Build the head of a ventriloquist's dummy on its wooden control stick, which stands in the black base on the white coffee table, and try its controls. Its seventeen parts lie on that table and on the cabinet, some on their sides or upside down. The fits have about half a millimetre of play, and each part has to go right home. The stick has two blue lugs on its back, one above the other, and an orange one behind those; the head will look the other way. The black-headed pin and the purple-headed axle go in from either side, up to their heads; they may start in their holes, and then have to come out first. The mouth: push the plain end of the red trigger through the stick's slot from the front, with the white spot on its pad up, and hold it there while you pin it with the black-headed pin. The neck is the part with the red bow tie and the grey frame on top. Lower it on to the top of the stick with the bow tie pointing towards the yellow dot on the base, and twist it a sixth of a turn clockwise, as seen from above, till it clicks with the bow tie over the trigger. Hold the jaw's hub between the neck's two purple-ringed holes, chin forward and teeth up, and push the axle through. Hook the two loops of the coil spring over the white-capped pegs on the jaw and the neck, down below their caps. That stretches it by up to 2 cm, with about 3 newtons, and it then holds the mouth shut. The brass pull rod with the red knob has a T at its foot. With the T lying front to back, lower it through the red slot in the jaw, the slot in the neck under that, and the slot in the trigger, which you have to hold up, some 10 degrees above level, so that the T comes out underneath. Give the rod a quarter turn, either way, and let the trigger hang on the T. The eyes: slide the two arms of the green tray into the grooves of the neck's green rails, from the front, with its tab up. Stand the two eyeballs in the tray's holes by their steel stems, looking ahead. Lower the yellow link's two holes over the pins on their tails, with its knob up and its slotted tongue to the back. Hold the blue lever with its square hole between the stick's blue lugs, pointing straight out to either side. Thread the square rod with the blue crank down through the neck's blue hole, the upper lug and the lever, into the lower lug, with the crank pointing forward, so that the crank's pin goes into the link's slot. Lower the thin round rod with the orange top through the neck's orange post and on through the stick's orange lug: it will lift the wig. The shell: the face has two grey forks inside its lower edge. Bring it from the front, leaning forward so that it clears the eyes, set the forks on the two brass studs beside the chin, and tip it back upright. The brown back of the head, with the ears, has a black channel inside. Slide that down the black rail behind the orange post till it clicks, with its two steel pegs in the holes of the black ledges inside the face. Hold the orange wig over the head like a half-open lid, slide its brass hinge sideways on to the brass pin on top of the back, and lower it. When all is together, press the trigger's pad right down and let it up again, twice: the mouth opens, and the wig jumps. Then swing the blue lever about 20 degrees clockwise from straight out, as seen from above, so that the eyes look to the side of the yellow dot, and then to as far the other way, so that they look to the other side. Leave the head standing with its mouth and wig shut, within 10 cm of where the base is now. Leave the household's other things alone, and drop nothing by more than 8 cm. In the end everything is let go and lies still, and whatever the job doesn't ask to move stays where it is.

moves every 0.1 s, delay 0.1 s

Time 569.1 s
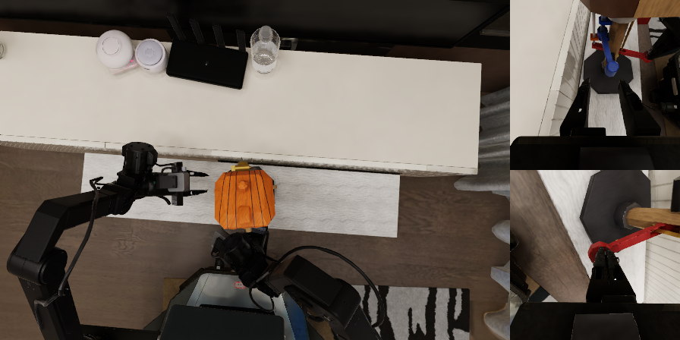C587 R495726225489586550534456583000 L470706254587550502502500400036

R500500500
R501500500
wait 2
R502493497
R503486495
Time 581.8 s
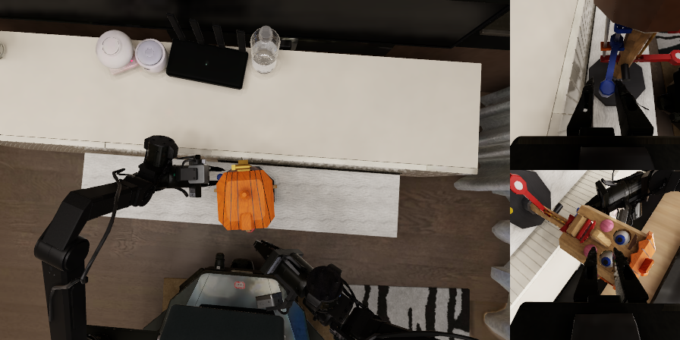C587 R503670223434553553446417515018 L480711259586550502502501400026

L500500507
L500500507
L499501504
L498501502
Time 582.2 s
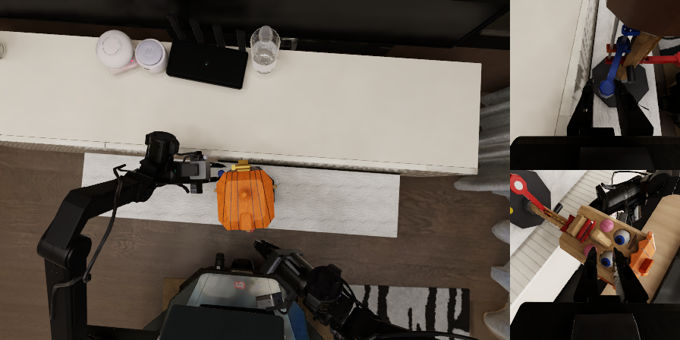C587 R503670223434553553446417515018 L481711261586550502502501400026

L498501501
L498501501
hold
hold
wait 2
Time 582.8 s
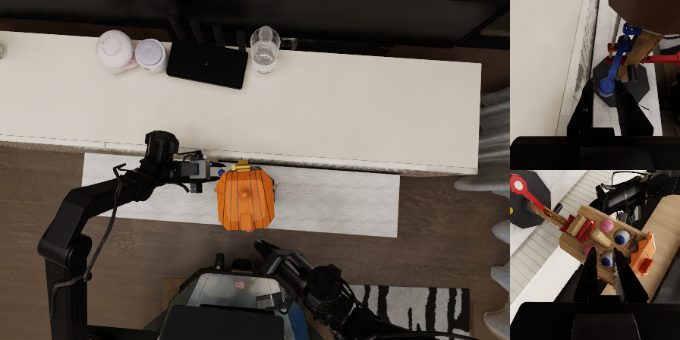C587 R503670223434553553446417515018 L481711261586550502502501400026

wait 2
L499499497
L497498495499499499500
L497498495
L498499494
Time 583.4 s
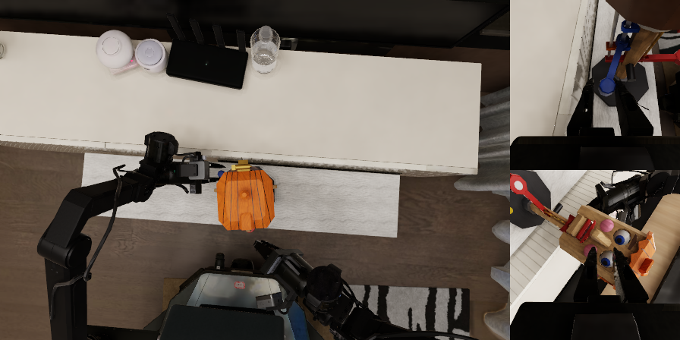C587 R503670223434553553446417515018 L480712260587550502502500400026

L499497493
L500497493
L500498492
L500498492
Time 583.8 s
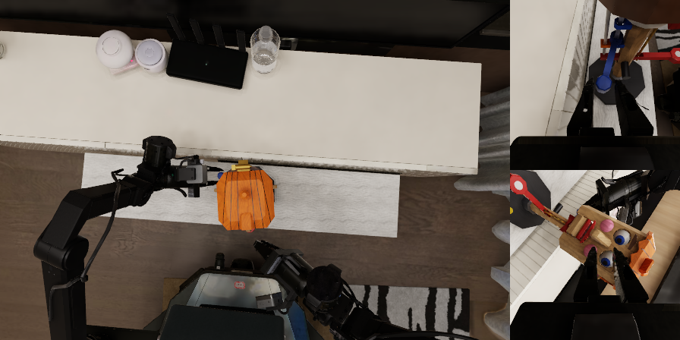C587 R503670223434553553446417515018 L479711258587550502502500400026

L501498493
L502498492
L502497491
L502498492
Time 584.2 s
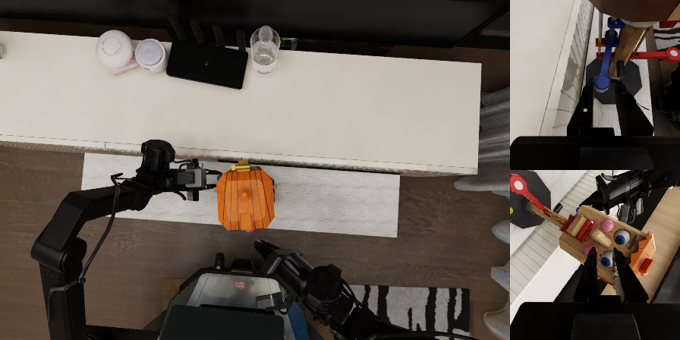C587 R503670223434553553446417515018 L479711256587550502503500400026

L502498492
L502498492
L502498492
L503498492
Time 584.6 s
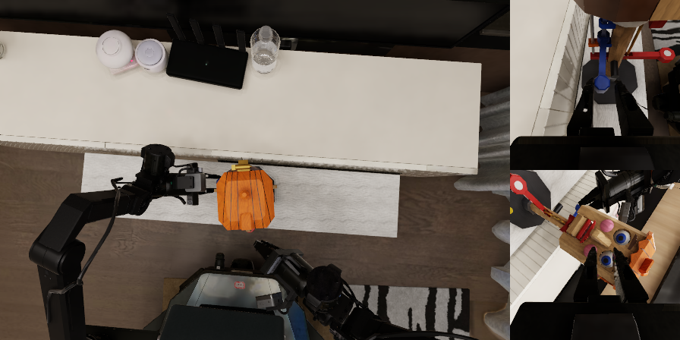C587 R503670223434553553446417515018 L478711253587549502502500400026

L503498492
L503498492
L503498492
L504498492
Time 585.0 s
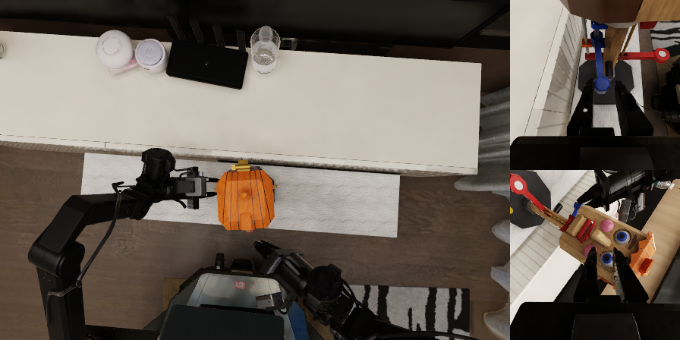C587 R503670223434553553446417515018 L479711251587549502502500400026

L504498493
L504498493
L504498492
L504497493
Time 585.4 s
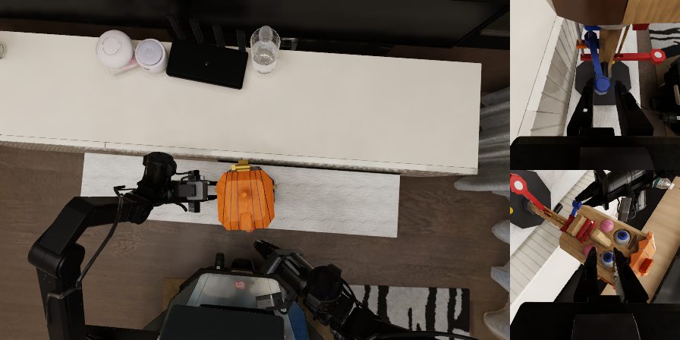C587 R503670223434553553446417515018 L480711249587549502502500400026

L504497492
L504498493
L504498493
L503498495
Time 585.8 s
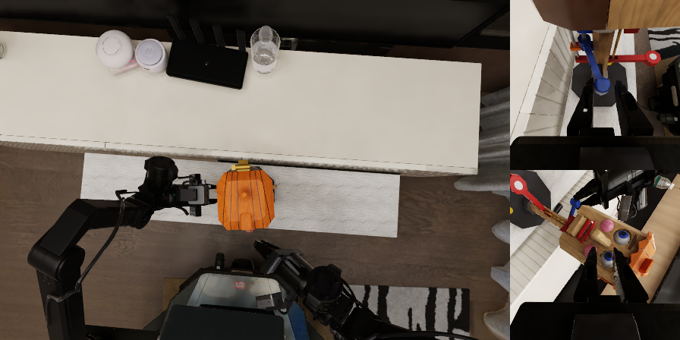C587 R503670223434553553446417515018 L480711246587549502502500400026

L502498497
L502498499
L502498499
L502498499
L502498499
L501498499
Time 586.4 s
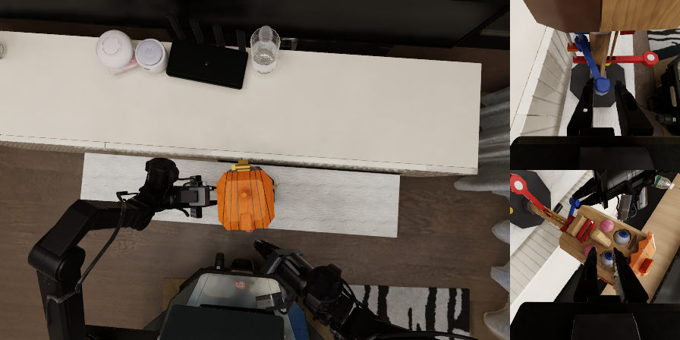C587 R503670223434553553446417515018 L481711245587549502502500400026

hold
hold
hold
hold
L493498502500501501510
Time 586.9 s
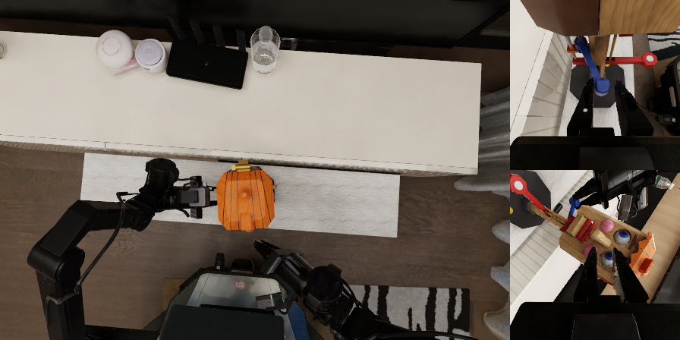C587 R503670223434553553446417515018 L481710245587549502502500400026

L486496504500500501510
L477490504500500501506
L470485503
L468482502
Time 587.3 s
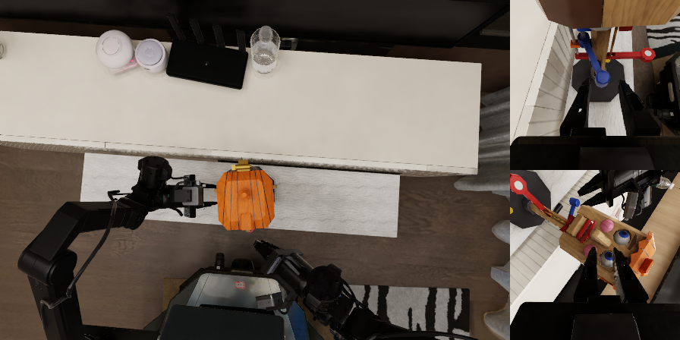C587 R503670223434553553446417515018 L474707246586550501501500400036

L468482501
L479490500
L491497501
hold
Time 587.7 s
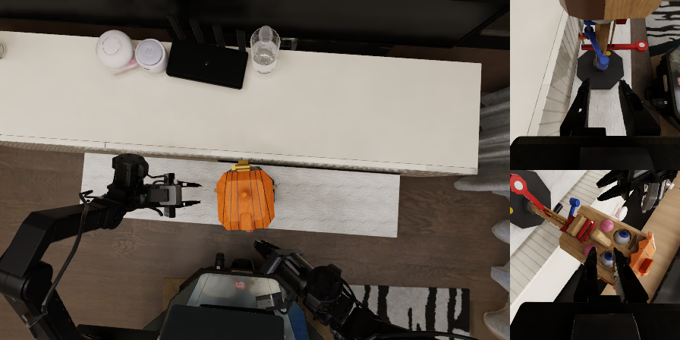C587 R503670223434553553446417515018 L466702247586551503503501400036

L499501499
L499502499
hold
hold
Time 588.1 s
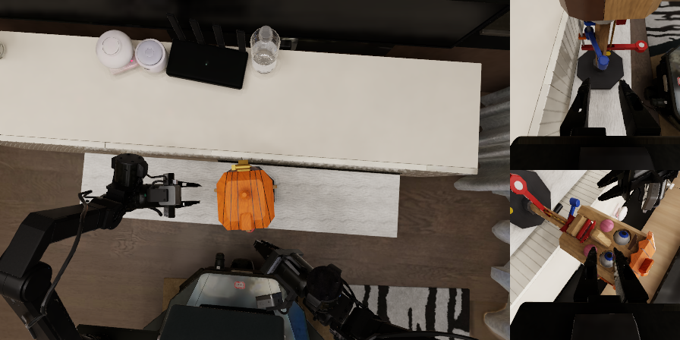C587 R503670223434553553446417515018 L466702247586550502502501400036

hold
hold
hold
hold
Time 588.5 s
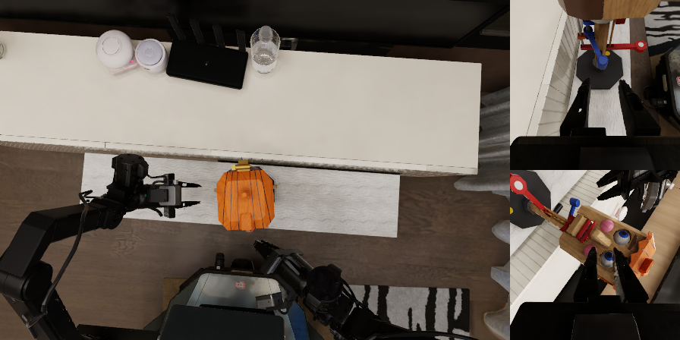C587 R503670223434553553446417515018 L466702247586550502502501400036

hold
hold
hold
hold
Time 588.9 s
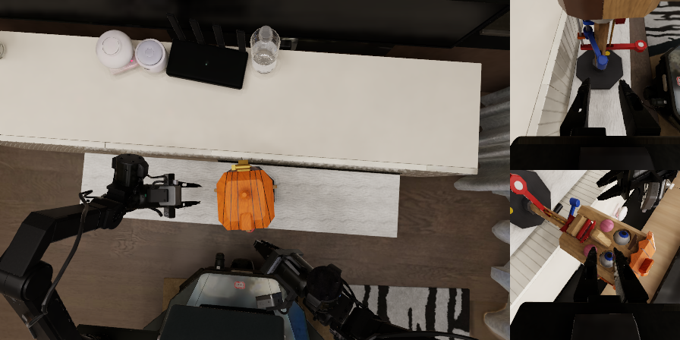C587 R503670223434553553446417515018 L466702247586550502502500400036

hold
hold
hold
hold
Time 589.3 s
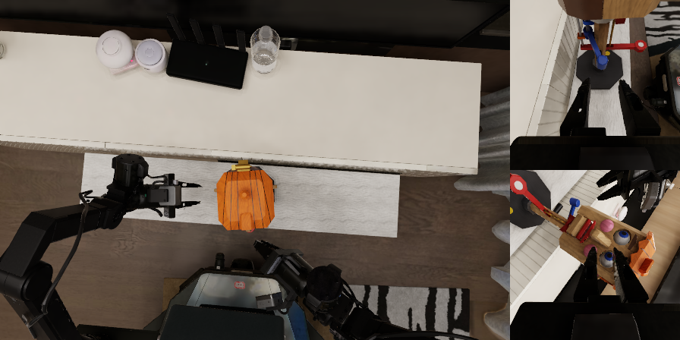C587 R503670223434553553446417515018 L466702246586550502502500400036

done
